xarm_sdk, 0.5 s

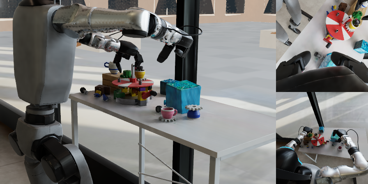R 322 -171 199, -5 64 -77, 86 42 29, 40, tips -27 53 126, -27 101 119, -53 38 50. L 438 144 100, 6 7 -100, 87 -49 2, 47, tips 24 54 123, 27 108 126, 50 39 48. Camera -589 -1060 372, 65 72 -22, 74 -67 1
right.set_servo_cartesian([321.8, -170.5, 198.5, 159.2, -34.9, 128.2])
right.set_gripper_position(358)
right.move_thumb(-26.7, 53.3, 126.1)
right.move_index(-26.9, 100.7, 118.7)
right.move_middle(-53.4, 37.5, 50.1)
left.set_servo_cartesian([438.4, 144.5, 99.7, 178.9, -5.3, 60.9])
left.set_gripper_position(418)
left.move_thumb(23.6, 53.8, 122.8)
left.move_index(26.6, 107.6, 126.1)
left.move_middle(49.7, 39.1, 47.8)

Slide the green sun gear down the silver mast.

right.set_gripper_position(412)
right.move_thumb(-26.7, 53.4, 126.1)
right.move_index(-26.7, 100.1, 118.7)
right.move_middle(-53.4, 37.6, 50.0)
left.set_servo_cartesian([437.2, 146.0, 88.9, 179.6, -5.3, 61.1])
left.set_gripper_position(87)
left.move_thumb(23.0, 57.2, 122.6)
left.move_index(26.0, 105.7, 125.9)
